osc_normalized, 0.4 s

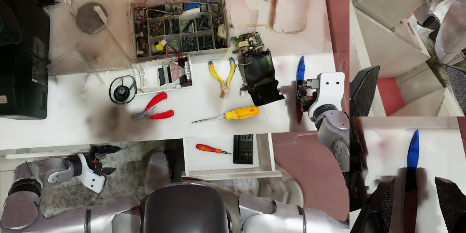R 272 -332 69, 69 -12 -71, -7 -99 10, 41. L 112 211 -12, 8 -69 -72, -80 39 -46, 70. Camera 151 -6 703, 11 5 -99, -6 -100 -5

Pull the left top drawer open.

[0.000, 0.000, 0.000, 0.000, 0.000, 0.000, 0.02, -0.033, 0.334, -0.110, 0.156, -0.046, 0.290, -0.71]
